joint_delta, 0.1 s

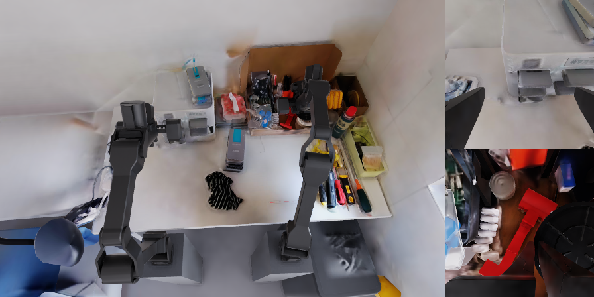R joints -11 129 121 -59 -5 -12, 524 -305 113, 39 0 -92, 3 -100 1, 3. L joints -1 70 74 -44 1 -1, 353 214 277, 77 -2 -64, -1 -100 2, 85. Camera -120 -2 940, 50 0 -87, -2 -100 -2

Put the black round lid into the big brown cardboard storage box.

R499521528474499500497 L500500500500500500501
